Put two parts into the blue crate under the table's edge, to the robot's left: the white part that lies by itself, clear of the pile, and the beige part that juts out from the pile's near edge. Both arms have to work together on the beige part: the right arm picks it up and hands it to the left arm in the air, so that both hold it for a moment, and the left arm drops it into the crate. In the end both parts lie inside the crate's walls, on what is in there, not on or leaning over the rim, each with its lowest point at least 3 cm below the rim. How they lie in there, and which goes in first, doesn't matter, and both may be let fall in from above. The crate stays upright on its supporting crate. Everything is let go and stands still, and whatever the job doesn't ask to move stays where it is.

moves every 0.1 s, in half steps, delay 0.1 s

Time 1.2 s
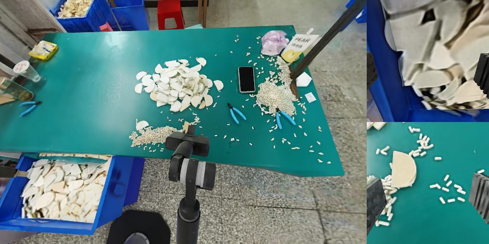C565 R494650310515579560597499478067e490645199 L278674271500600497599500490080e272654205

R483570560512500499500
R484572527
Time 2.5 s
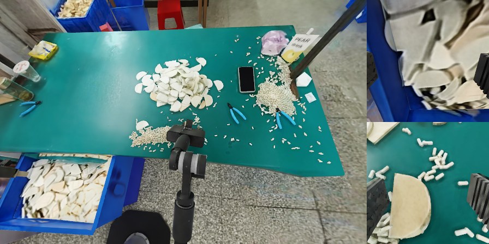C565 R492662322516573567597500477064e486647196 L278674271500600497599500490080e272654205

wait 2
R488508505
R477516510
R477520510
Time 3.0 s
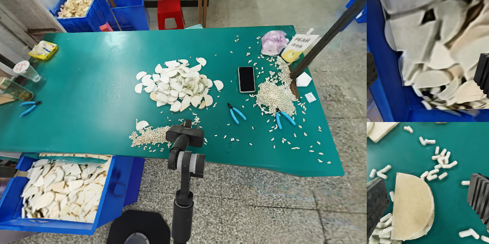C565 R491664322516573566597500477064e485648196 L278674271500600497599500490080e272654205

R483520508
R490522503
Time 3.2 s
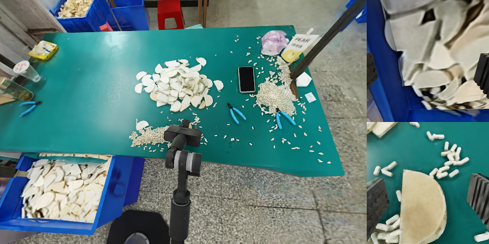C565 R489666323516573566597500477064e483648196 L278674271500600497599500490080e272654205

R496522500
R500524500
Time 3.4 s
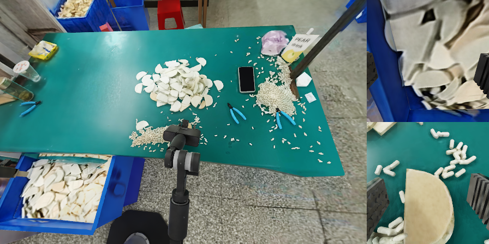C565 R488668324516573567597500477064e483648196 L278674271500600497599500490080e272654205

R500522500
R500512498500500500460
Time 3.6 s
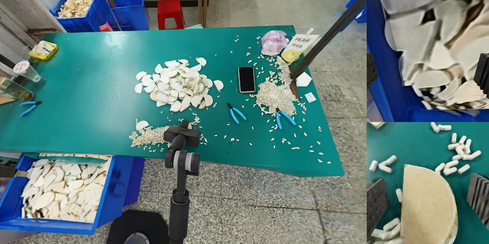C565 R488670324516573567597500477064e483648195 L278674271500600497599500490080e272654205

R500504500500500500460
R500502500500500500460
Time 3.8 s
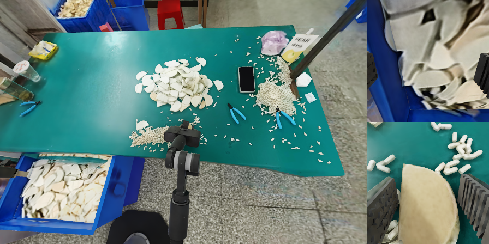C565 R488670324516572567597500477045e483649195 L278674271500600497599500490080e272654205

R500502500500500500460
R500502498500500500460
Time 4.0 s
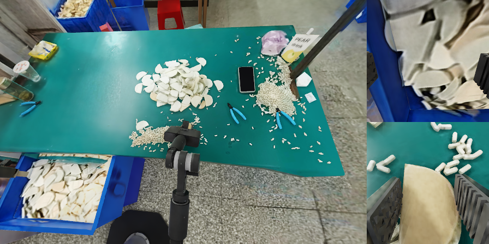C565 R488670324516572567597500477041e483649195 L278674271500600497599500490080e272654205

R500502498500500500460
hold
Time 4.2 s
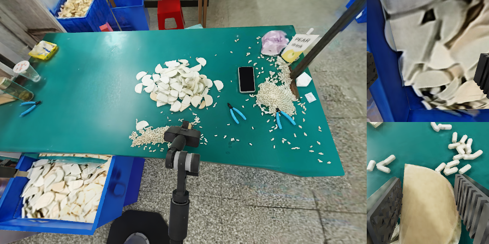C565 R488670324516572567597500477041e483649195 L278674271500600497599500490080e272654205

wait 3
R498482496 L514484505499500494500
R495460492 L531470507499502488500
R477440488504490502490 L557450515498502480500
